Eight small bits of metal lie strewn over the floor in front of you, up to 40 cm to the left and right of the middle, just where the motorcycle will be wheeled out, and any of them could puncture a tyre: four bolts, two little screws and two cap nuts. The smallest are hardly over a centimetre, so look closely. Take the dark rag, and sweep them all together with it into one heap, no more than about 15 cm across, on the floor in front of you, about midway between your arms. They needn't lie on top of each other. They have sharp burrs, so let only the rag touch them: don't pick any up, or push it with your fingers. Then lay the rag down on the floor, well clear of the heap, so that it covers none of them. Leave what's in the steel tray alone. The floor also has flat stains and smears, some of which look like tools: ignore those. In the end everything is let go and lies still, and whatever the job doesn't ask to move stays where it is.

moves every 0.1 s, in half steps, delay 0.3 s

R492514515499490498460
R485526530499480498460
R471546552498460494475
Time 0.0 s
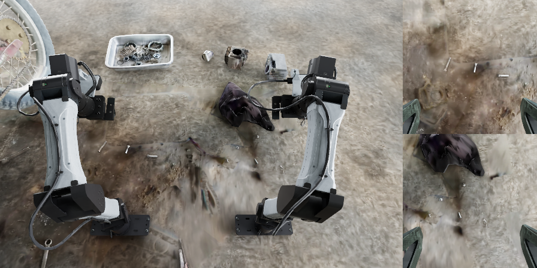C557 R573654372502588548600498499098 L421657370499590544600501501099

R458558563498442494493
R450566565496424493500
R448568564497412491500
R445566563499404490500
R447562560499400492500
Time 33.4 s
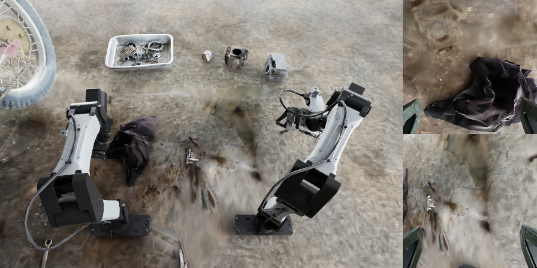C557 R577667367463581544591541500098 L413691362470594516505485599097

hold
hold
hold
hold
hold
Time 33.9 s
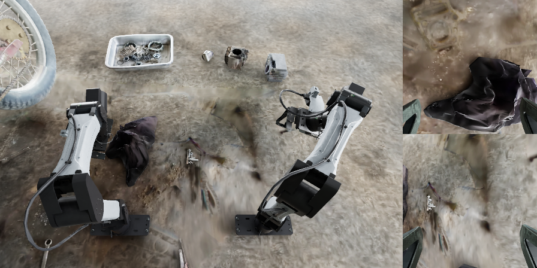C557 R577667367463581544591541500098 L413691362470594516505485599097

done
